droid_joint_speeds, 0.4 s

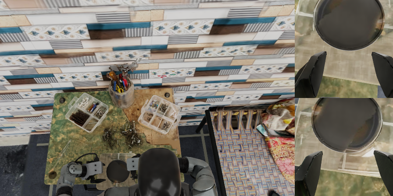R joints -50 -14 62 -23 14 65 29, 141 105 28, -6 66 -75, 100 9 0, 64. L joints 19 72 3 6 -21 -24 -69, 128 234 22, 4 -66 -75, -100 -9 2, 60. Camera -38 52 1095, 45 -2 -89, -3 -100 1

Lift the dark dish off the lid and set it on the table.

[0.03, -0.01, 0.04, 0.08, -0.03, -0.10, -0.01, 0.23, -0.05, -0.03, -0.05, 0.05, 0.03, -0.03, 0.00, 0.26]
